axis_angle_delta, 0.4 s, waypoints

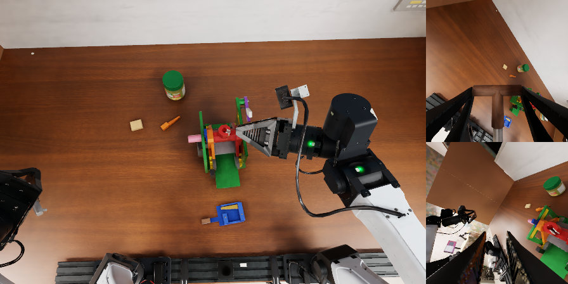R 275 -31 305, 26 95 -16, 50 -27 -82, 33. L 167 368 322, 68 10 -73, 62 -61 49, 71. Camera 67 31 785, 36 0 -93, -2 -100 -1

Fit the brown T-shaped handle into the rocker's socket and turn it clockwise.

right position: -1.3 1.3 1.3; rotation: 0.59 0.47 0.66 15.2; gripper: 3.4
left position: 2.1 -6.2 0.7; rotation: -0.49 -0.55 -0.68 16.9; gripper: 3.0
